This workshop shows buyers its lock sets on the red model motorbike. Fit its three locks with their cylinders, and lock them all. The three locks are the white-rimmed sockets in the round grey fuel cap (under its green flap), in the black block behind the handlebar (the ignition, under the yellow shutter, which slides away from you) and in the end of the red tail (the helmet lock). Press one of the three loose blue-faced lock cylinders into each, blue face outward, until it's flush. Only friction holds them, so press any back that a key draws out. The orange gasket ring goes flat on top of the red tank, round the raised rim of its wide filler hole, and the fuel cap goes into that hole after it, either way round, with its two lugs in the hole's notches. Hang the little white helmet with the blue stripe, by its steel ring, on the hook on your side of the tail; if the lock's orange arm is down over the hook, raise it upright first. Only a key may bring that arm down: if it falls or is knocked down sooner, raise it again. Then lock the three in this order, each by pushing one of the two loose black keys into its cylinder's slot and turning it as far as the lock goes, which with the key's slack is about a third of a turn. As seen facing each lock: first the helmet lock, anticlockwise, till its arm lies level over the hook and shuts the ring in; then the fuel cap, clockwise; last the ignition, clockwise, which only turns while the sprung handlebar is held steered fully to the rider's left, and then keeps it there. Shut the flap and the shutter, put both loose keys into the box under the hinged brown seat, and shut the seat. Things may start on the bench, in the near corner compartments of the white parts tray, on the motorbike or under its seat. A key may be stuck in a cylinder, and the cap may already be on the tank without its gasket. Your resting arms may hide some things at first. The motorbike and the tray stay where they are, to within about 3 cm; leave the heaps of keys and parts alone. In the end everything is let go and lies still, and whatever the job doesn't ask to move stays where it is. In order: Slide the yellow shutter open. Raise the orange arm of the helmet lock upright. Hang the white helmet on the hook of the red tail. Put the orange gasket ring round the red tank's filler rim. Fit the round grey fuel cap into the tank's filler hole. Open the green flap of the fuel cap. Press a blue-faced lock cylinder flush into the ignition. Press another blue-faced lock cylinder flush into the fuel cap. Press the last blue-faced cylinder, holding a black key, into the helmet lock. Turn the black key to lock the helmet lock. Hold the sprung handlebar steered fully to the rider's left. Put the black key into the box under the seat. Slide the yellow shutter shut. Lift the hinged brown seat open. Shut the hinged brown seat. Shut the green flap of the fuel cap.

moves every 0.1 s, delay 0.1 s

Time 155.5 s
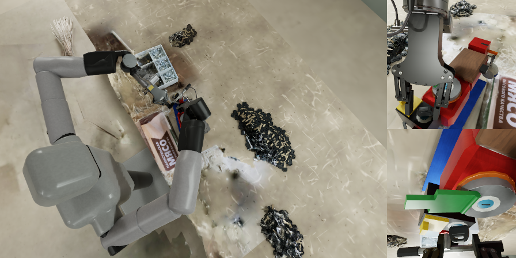C576 R485725338468584543420500440037e489659232 L470725335561557446434499425000e349678358

R502504501500498499463 L501501497
R502501500499500499463 L501501497
R501500500499501500475 L501501497
R501500500500501500475 L501501497
